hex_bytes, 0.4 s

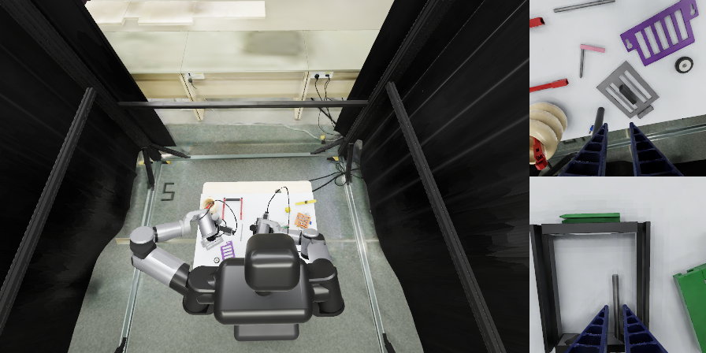R 8 1428 256, 4 97 23, 98 0 -17, 16. L -276 1249 216, 1 100 0, -18 0 -98, 24. Camera 1440, 1 91 42, 100 -1 0

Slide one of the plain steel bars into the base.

8278107F2800800800FFF800800800800800800C55
